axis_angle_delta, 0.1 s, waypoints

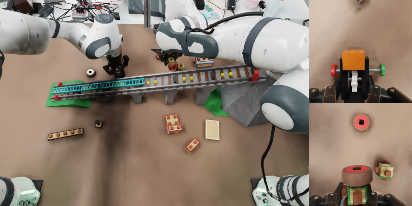R 589 -103 126, 0 0 -100, 36 -93 0, 43. L 596 167 20, 1 0 -100, 58 -81 1, 48. Camera -1 -5 847, 45 -3 -89, 0 -100 3

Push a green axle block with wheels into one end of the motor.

right position: 0.0 0.1 0.0; rotation: -0.41 0.59 0.70 0.4; gripper: 0.3
left position: -0.3 0.0 -0.1; rotation: 0.14 0.28 -0.95 1.3; gripper: 7.4
